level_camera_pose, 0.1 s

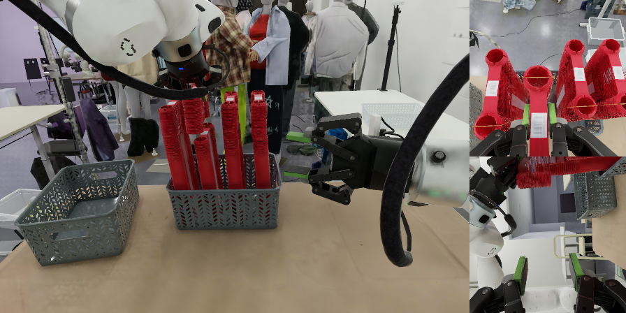R 80 192 407, -92 0 39, 0 100 0, 49. L -94 144 649, 3 71 70, 100 0 -4, 20. Camera 507, -2 42 91, 100 5 0
R520548352408500539500600500049 L476536412503571570600500496020

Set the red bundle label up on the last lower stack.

R520548352408500539500600500050 L476536412503571570600500496000
